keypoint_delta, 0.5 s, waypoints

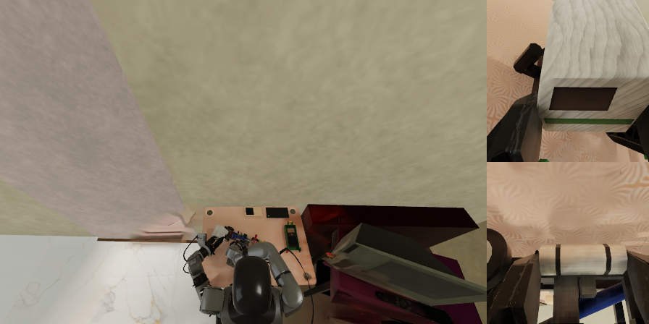R 6 1117 326, 19 87 46, -92 -1 40, 54. L -110 1070 351, 60 30 74, 70 -65 -29, 56. Camera 1145, 2 77 64, 100 -2 0

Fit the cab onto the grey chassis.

R500500500463500517539500484 L505499509472527512529474488
